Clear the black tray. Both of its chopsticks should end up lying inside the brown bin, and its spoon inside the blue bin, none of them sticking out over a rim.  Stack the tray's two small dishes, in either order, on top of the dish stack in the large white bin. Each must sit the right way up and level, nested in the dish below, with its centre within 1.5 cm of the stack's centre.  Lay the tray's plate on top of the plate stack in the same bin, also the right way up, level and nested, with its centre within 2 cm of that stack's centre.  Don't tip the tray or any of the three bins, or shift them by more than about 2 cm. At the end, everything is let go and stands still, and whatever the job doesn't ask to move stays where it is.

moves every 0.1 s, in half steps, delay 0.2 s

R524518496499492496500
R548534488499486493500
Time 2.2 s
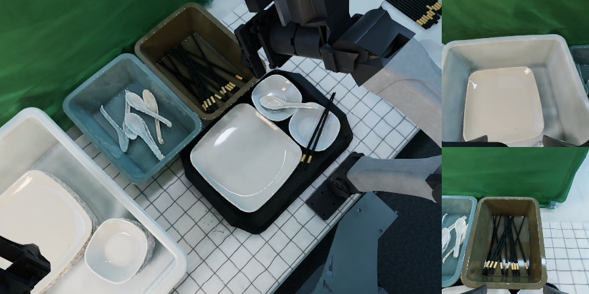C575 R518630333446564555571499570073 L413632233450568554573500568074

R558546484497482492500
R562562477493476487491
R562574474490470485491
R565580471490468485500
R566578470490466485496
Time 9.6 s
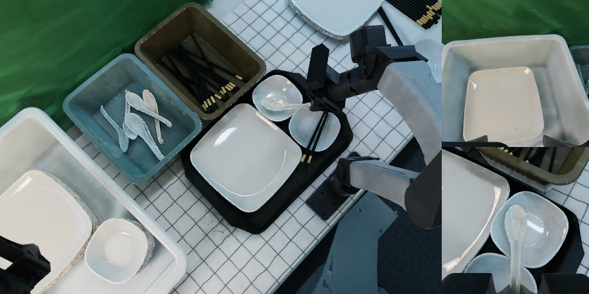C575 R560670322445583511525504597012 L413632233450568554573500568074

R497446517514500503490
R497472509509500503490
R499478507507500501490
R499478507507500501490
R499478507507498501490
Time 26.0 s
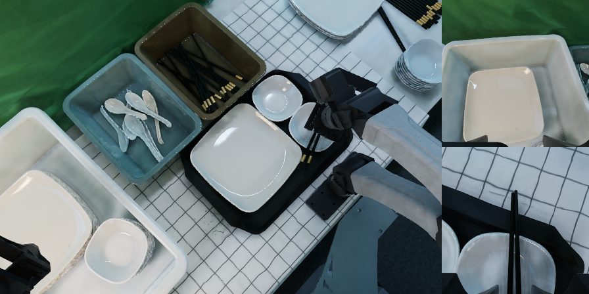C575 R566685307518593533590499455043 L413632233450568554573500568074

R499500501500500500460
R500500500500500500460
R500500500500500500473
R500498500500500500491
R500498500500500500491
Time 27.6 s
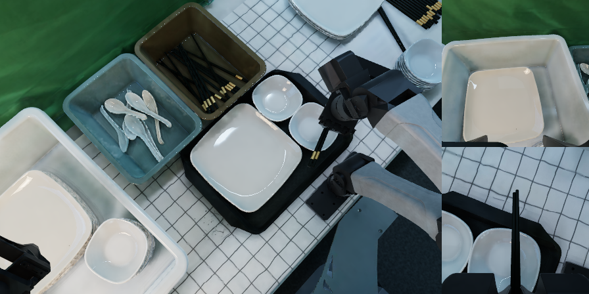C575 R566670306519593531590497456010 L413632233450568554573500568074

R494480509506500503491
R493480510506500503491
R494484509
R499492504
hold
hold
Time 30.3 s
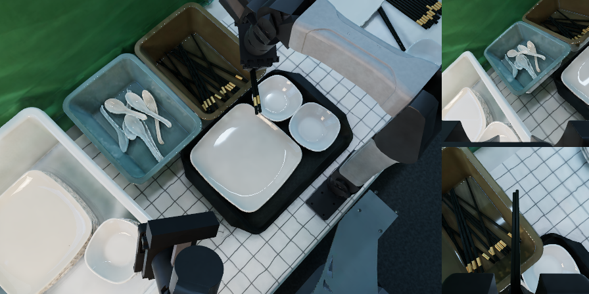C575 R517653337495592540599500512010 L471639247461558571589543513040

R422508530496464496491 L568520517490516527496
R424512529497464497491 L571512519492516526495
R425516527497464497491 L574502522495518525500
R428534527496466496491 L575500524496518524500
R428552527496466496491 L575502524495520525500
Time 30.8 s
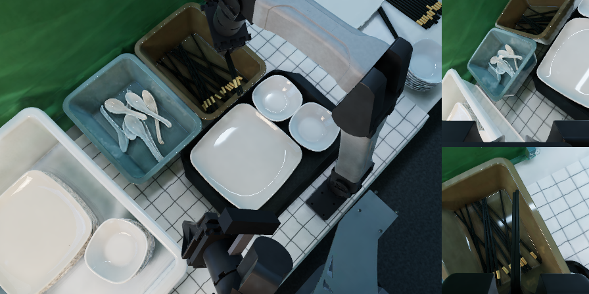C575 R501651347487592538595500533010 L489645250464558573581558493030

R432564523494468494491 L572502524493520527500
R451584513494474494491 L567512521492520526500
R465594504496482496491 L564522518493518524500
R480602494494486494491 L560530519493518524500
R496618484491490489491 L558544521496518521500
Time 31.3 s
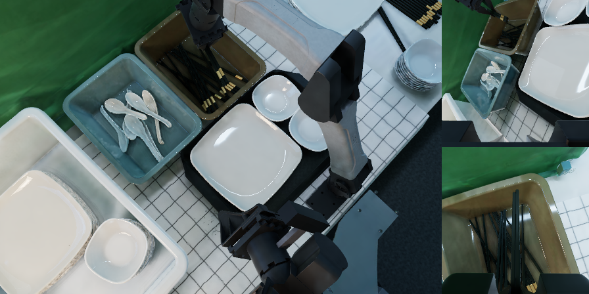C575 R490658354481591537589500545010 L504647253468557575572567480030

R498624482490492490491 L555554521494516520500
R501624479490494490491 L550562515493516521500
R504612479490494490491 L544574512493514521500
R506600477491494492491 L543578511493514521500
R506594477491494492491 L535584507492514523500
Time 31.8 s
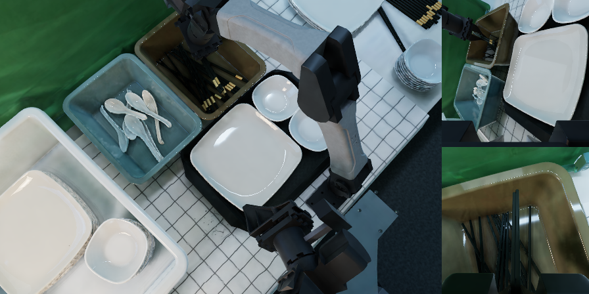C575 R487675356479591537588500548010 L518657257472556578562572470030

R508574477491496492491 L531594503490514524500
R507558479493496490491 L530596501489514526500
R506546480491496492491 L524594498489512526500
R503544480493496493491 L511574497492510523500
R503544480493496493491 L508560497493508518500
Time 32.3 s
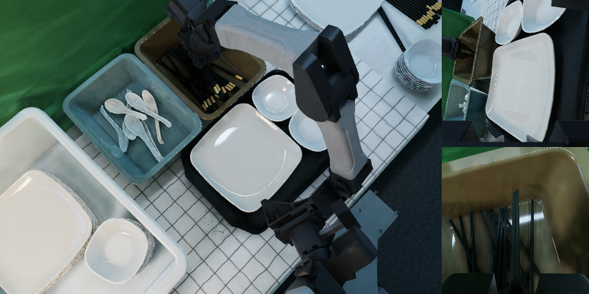C575 R488681355480591537588500548010 L528672260475556579553576463030

R504544482493496493491 L506552497493508518500
R504538482493496493491 L507554496493506518500
R504526487494496494491 L507552496494506517500
R501508496 L507542499496504513500
L503530500499504510500
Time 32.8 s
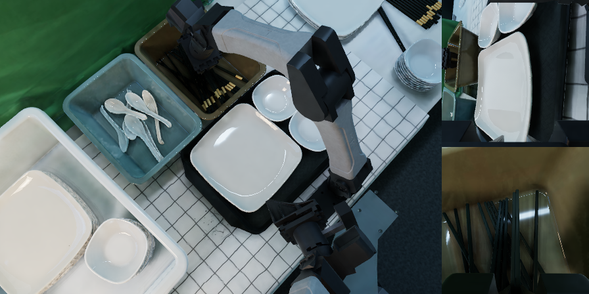C575 R488687353482593533587499549010 L531680260476557578547578458030

L501526501499504510500
L503528500497504511500
L503534497496504513500
L504536499496504513500
L504530499496502510500
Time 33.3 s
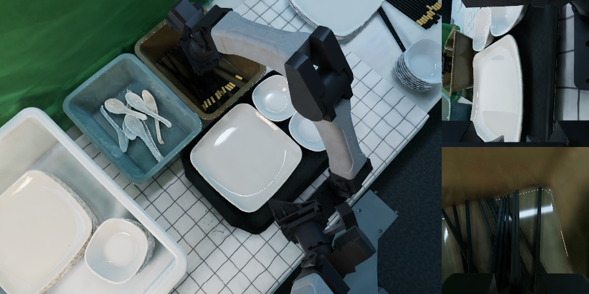C575 R488687353482593533586499550010 L532682261477557579545578457030

L503522500497502509500
L504516501499502507500
L504512501
R499496501 L504512501
R499496501 L503512503
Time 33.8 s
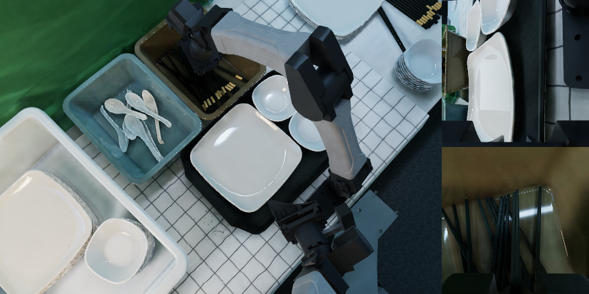C575 R488687352482593533586499550010 L533685260476557578543579455030

R499496501 L503512503
R499496501 L501510501
R499496501
R499496501
R499496501
R499496501
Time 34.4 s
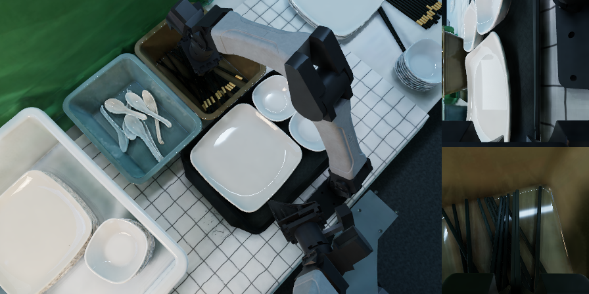C575 R488687352482593533586499550010 L533687260475557578540580455030

R499496501
R499496501
R499496501501502501516
R499496501501502501516
R499496501501502501515
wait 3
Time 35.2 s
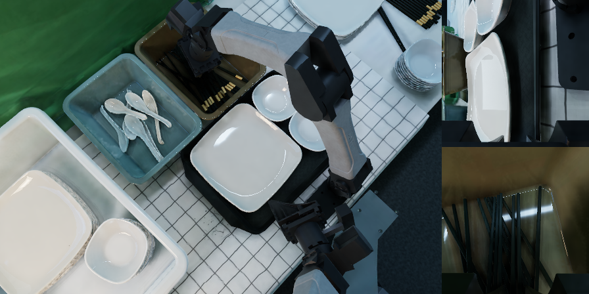C575 R488687352482593533586499550025 L533687260475557578540580455030

hold
hold
hold
hold
hold
hold
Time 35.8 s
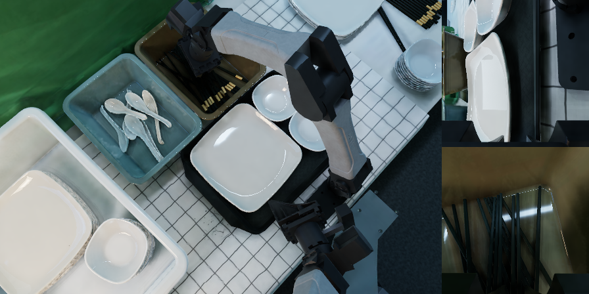C575 R488687353482593533587499550025 L533687260475557578540580455030

R504472493 L492500509
R510448484 L483500517
R523422483 L476502519
R525404489 L466506520499498504500
R530400493504498504500 L461510517496498504500
R540408500504498504506 L460516514493500507500
R550416510504498504506 L459520510493500507500
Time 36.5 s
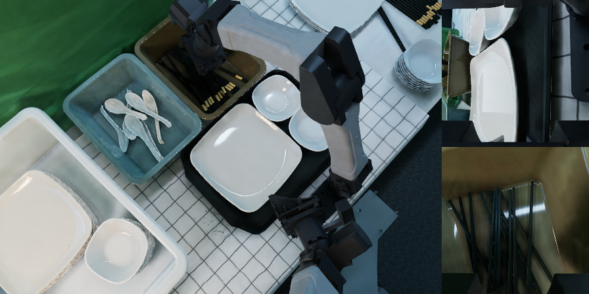C575 R492678349484593532587498550025 L533686265476555580543580458030

R559420514 L460522509492502506500
R552440515 L465524502490502507500
R551444514 L470522496490502507500
R554442508 L473518496492502506500
R562432508 L473518496492500506500
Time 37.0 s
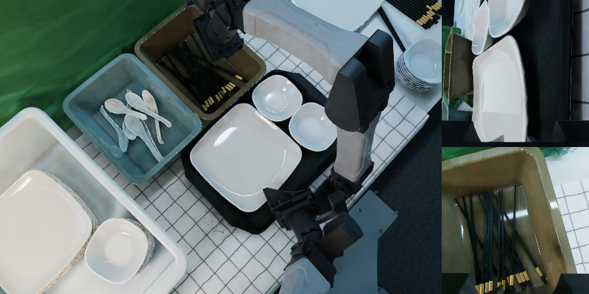C575 R502662349482593533587499549031 L530686268476554580542581458030

R548436514 L473518493492500506500
R544432515506496503508 L473518493493498504500
R545438511504496501508 L473518493493498504500
R548444511 L473518493493498504500
R544448512 L480514494494500503500
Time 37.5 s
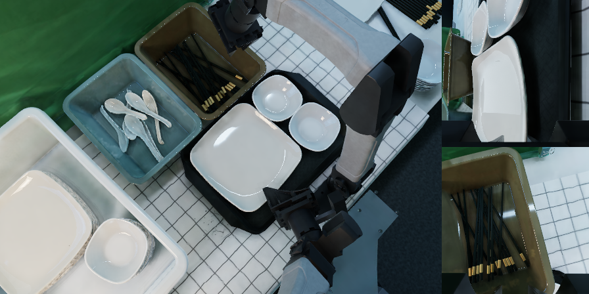C575 R511652348483593532587499549039 L529687269476555580541581458030

R535454510 L491508494
R528460508 L501502496
R524468507 L501502496
R523472508
R523474508
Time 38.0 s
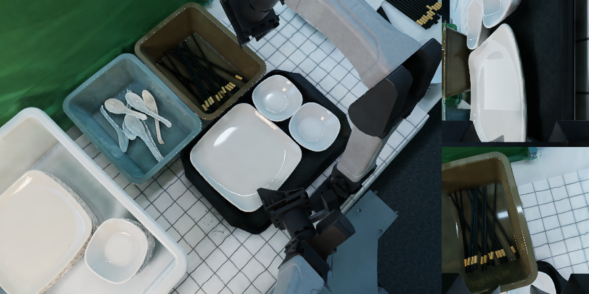C575 R517645349483593533587499549039 L526688268474556579540581456030

R521472507
R521472507
R521472507
R518476507
R516482507
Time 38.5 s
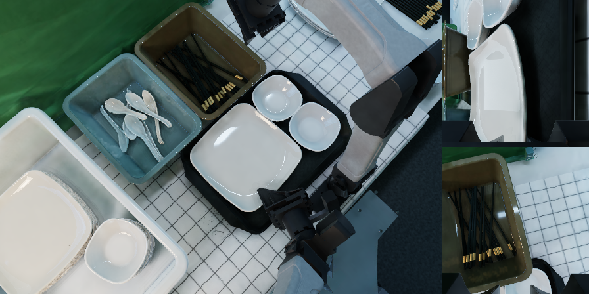C575 R520642349482593532587499550039 L526688268474556579540581456030

R511486506
R510488504
R511488506
R511488506
R510488504
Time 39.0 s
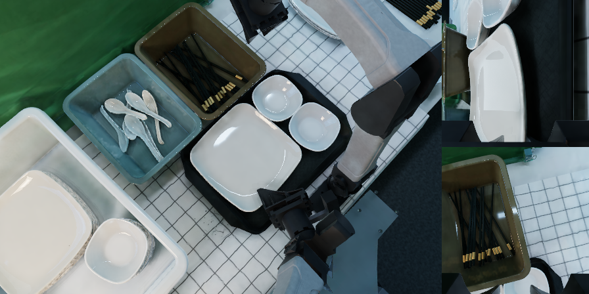C575 R520641350482593533587499550039 L526688268475556579540580456030

R506492503
R503496500
hold
hold
hold
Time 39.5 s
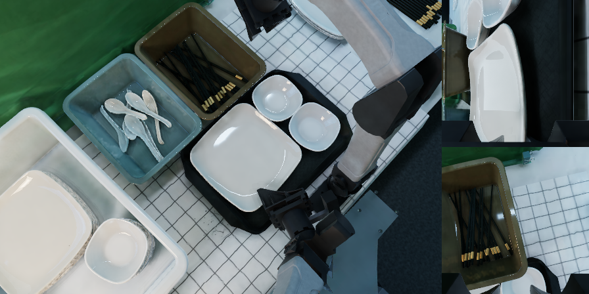C575 R522640350481592534586499551039 L526688268475556579540580456030

L500500500500500500470
L500500500500500500470
L501492504503498500485
L504486510507496499494
L504486510507496499494
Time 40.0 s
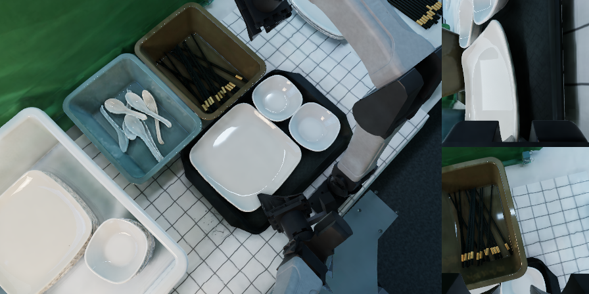C575 R522640350482592533586499551039 L526690267475558577539579453006

L504486510507498499494
L503468508507498499494
L503450508506498500494
L503416508507498499494
L506384511510498496495
L511354503511498491495
L514342494514498489496
L514350480515496490496
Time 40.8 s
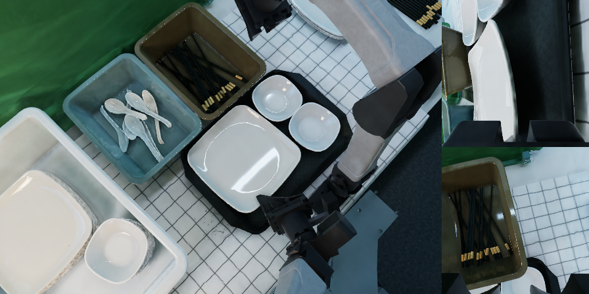C575 R522640350482592533586499551039 L524681265473561574536578449004

L514356472520496491496
L514388486523496491495
L507414504524496493495
L499432516521494496495
L492440517520494500495
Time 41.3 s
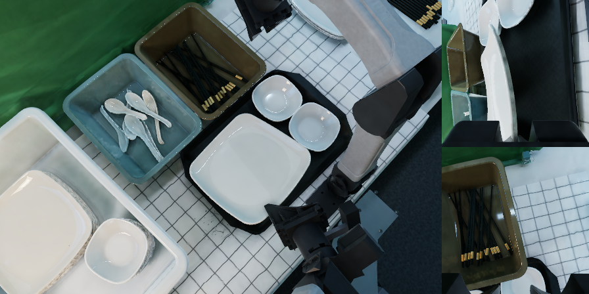C575 R522640350482592533586499551039 L527667258476563573538576447005

L493440518520494500495
L492440517518496501495
L493442516518496501495
L493452513516496501495
L493470510510496504495
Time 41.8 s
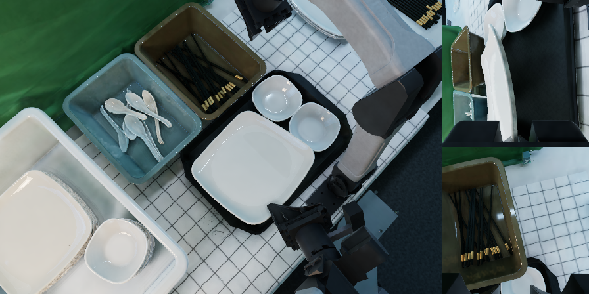C575 R522640350482592533586499551039 L528663259477561576541577451005

L494490506
L496504501
L499510499
L499510499
L499510499
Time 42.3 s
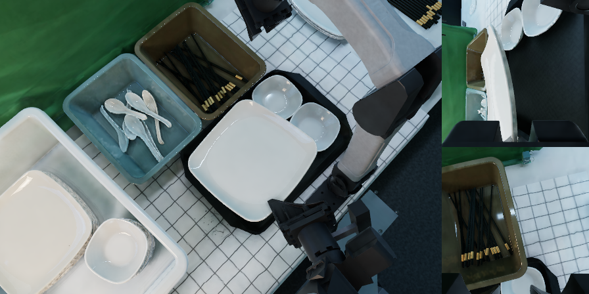C575 R522640350482592533586499551039 L527657260475556579541580456005

L499510499
L499510499
L500510500
L500510500
L500508500
L500508500
L501508499
L501508499
L503508500
L491496497500502503495
L482484493504502507495
L460468486507502513495
L440452481510502515495
L421438475514500517495
L412428475518500515495
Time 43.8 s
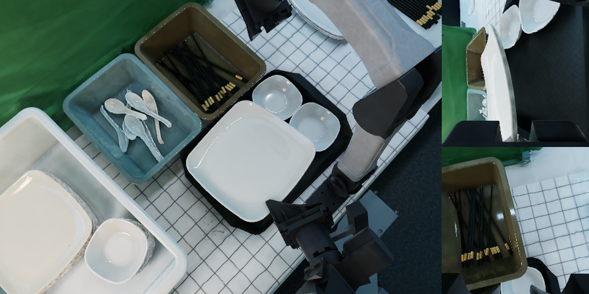C575 R522640350482592533586499551039 L525658259474556579536581454005

L406430472518500515495
L404446470513500515495
L402460468509498514495
L405470468507498513495
L408478468506500511495
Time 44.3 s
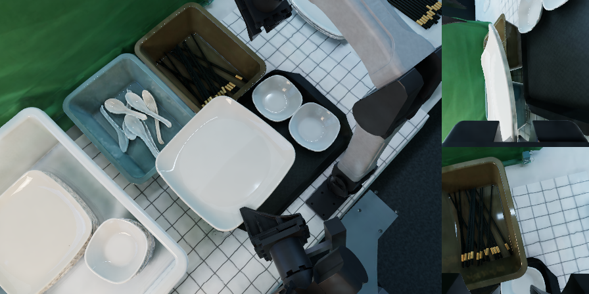C575 R522640350482592533586499551039 L509648255471548583531587461005

L409484467504500510495
L409490467501500507495
L412496467
L416500468
L421504469499506501495
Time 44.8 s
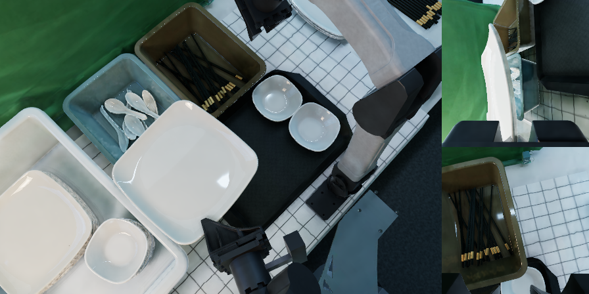C575 R522640350482592533586499551039 L488643249466543583528589465005

L423506472499508501495
L426508472497508503495
L429510472497510503495
L432510475497510503495
L433510476497512503495
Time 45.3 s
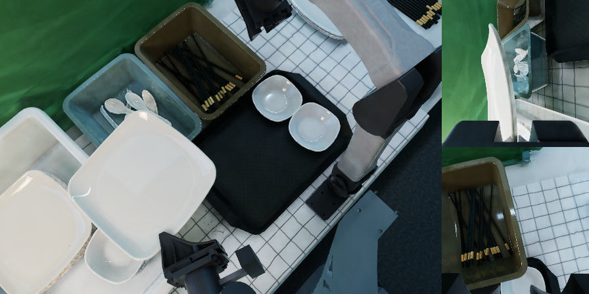C575 R522640350482592533586499551039 L469642243463542583528590466005

L436510479497514500495
L440512481497516500495
L445512485497518500495
L450514488497520500495
L450514490497522500495
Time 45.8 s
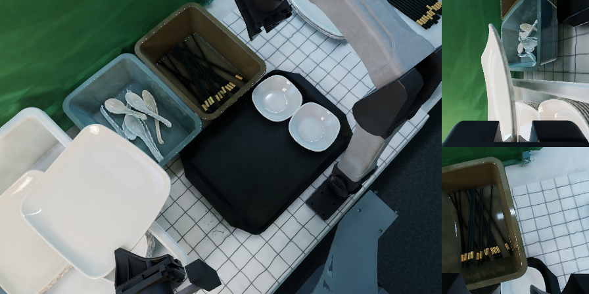C575 R522640350482592533586499551039 L449641236458542580529590468005

L453514493497524500495
L456512496500528500495
L460512500500530500495
L463510503501532499495
L465506510504532499495
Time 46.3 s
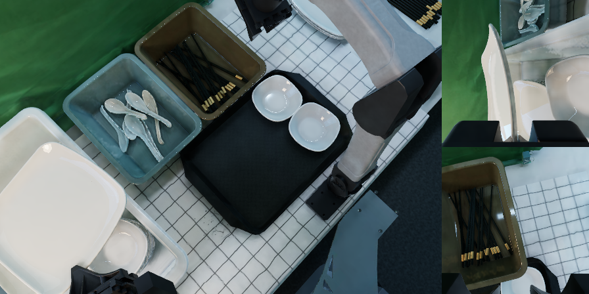C575 R522640350482592533586499551039 L432643229454545576530589466005

L463512514504532499495
L462512516506532497495
L462510516506532497495
L465518519506530494495
L465516521507528493495
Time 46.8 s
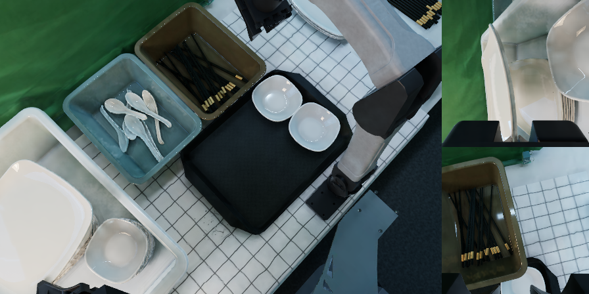C575 R522640350482592533586499551039 L414649221455551573534586462005

L465512524508528494495
L468516524508524494495
L468516527510522496495
L472512528511520497495
L480516528513520498495
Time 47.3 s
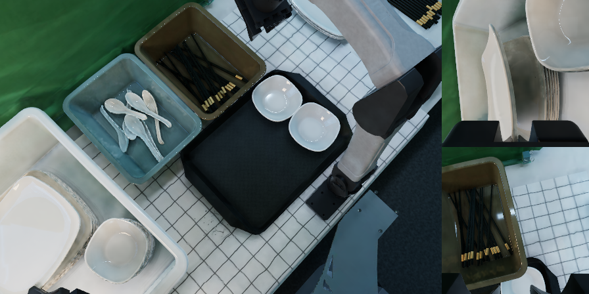C575 R522640350482592533586499551039 L404663217462561569543578455005

L489518528516518498495
L500512525514516497495
L511522523513514496495
L517528520513514496495
L519536518511514494496
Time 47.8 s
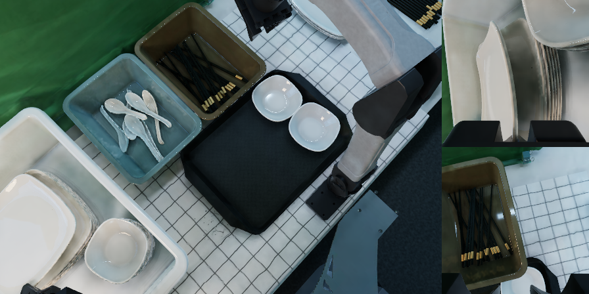C575 R522640350482592533586499551039 L398667218463560571541579455005

L526538514510514490496
L527534515510514490496
L527530518510514490496
L527532518510512490496
L528534517510512490496
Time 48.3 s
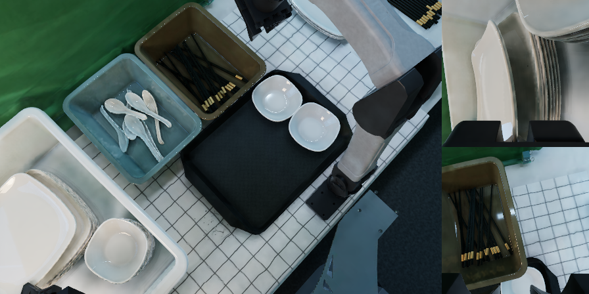C575 R522640350482592533586499551039 L396670217462559571539580455004

L527534515511512489496
L528532514510512487496
L530528515510512487496
L533524515510512487496
L533524515510510487496
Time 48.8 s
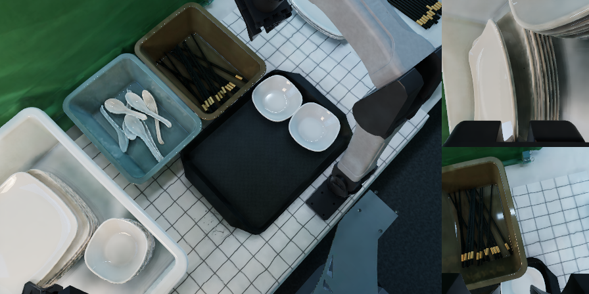C575 R522640350482592533586499551039 L396673218462558572538581455004

L533524515510510487496
L533524515510510487496
L531522514508510486496
L527518513507510487496
L520512511507508490496
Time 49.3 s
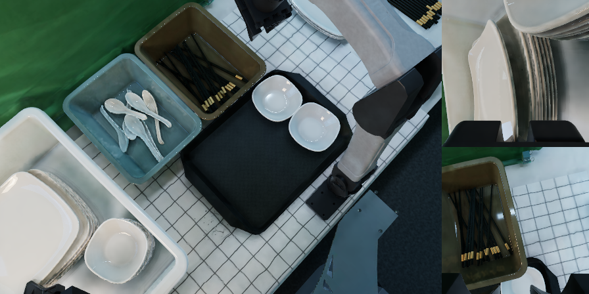C575 R522640350482592533586499551039 L397674218463558573538581455004

L513506507504504493496
L506502503
hold
hold
hold
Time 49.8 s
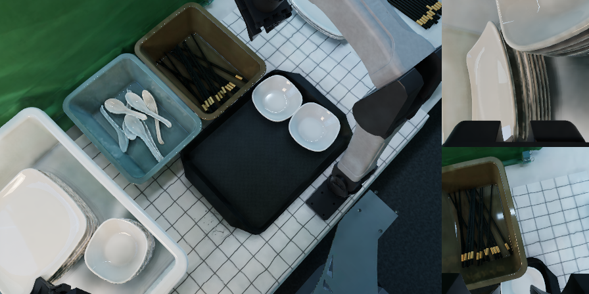C575 R522640350482592533586499551039 L400676220469557576540580456004

hold
L499498499499500501514
L499498499499500501509
L497498500499500501508
L499502496
hold
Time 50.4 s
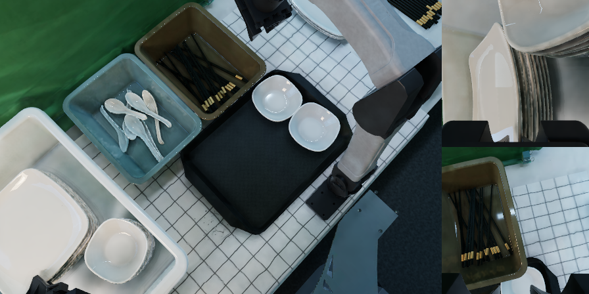C575 R522640350482592533586499551039 L400675220469557577540581457013

hold
hold
hold
hold
hold
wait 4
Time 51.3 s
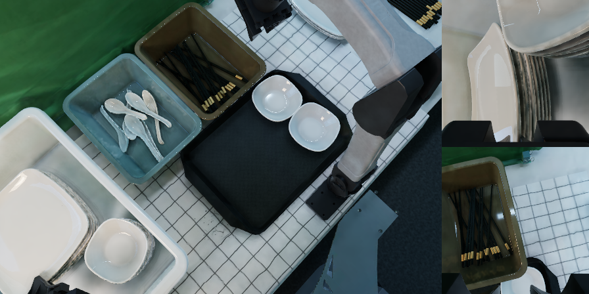C575 R522640350482592533586499551039 L400675220469557576540580456013

L504494490497492506500
L513488482496488507500
L521482473493484510500
L525478472492482511500
L518458481494486509500
L511434494499492507500
L523426514503492500500
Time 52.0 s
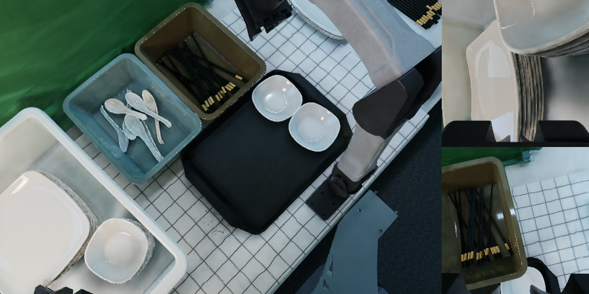C575 R522640350482592533586499551039 L403672214461560569542579455013

L527406535506490500500
L543414548508484494505
L550432546508478486505
L554448542508472480500
L554452539507468479500
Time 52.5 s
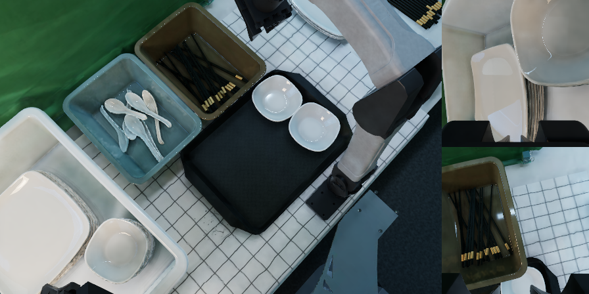C575 R522640350482592533586499551039 L413664218464566566549574453016

L555450541510466479500
L554450542510466479500
L555454543510466476507
L558460543508466474507
L561462546511466474500
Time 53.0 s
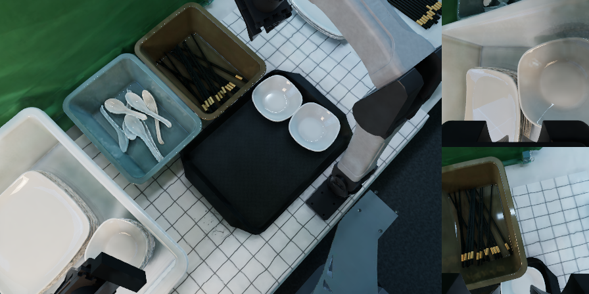C575 R522640350482592533586499551039 L429658227468575558568561459020

L563462550511466474500
L567462552511468472500
L568464553511468472500
L572466555513470470506
L575470557511470469506
